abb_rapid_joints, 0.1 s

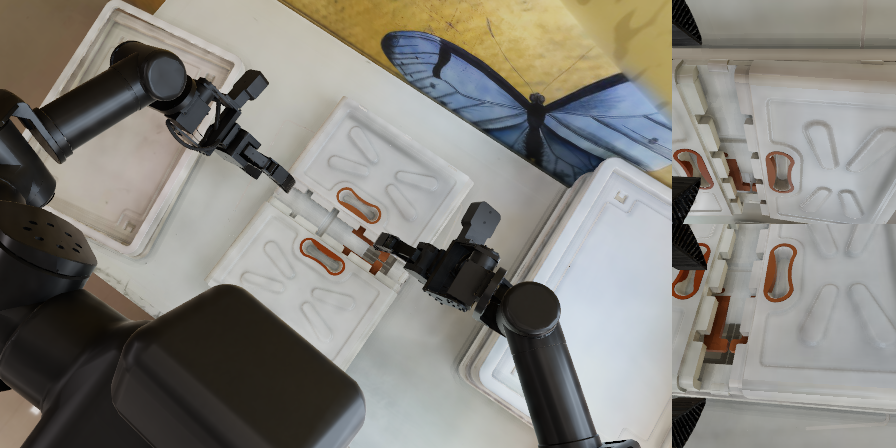R joints -28 -41 54 -98 -124 44 -53, 321 -56 130, 0 41 -91, 1 -91 -41, 105. L joints -18 51 -31 -81 89 70 -6, 319 223 109, 0 -64 -77, 0 -77 64, 105. Camera 147 -29 1157, 16 10 -98, 55 -83 0
T_ROB_R: MoveAbsJ [-28.4,-40.6,53.9,-97.7,-123.6,44.4,-52.8], vmax, fine, tool0;
T_ROB_R: g_MoveTo 105.0;
T_ROB_L: MoveAbsJ [-18.3,50.5,-30.8,-80.7,88.6,69.9,-5.5], vmax, fine, tool0;
T_ROB_L: g_MoveTo 105.2;

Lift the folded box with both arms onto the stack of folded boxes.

T_ROB_R: MoveAbsJ [-28.3,-40.2,54.1,-96.7,-122.4,44.4,-51.6], vmax, fine, tool0;
T_ROB_L: MoveAbsJ [-19.0,49.7,-31.7,-79.3,86.6,69.5,-7.2], vmax, fine, tool0;
